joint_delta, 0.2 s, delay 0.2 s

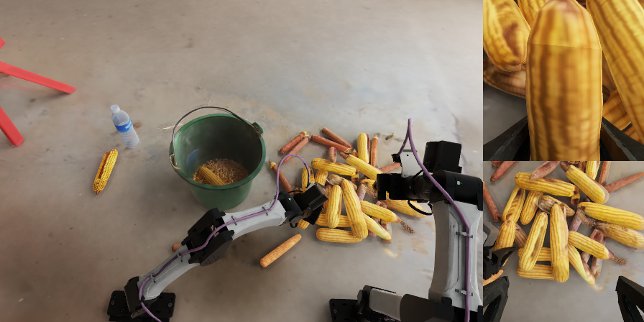R joints -12 75 92 -78 -7 -12, 284 -380 308, 49 2 -87, 3 -100 -1, 90. L joints -62 146 126 -34 -9 -26, 324 -204 65, 42 -44 -79, -57 -81 15, 48. Camera -114 30 1004, 56 2 -83, 3 -100 0

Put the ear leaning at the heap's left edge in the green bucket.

L560349538401511372496
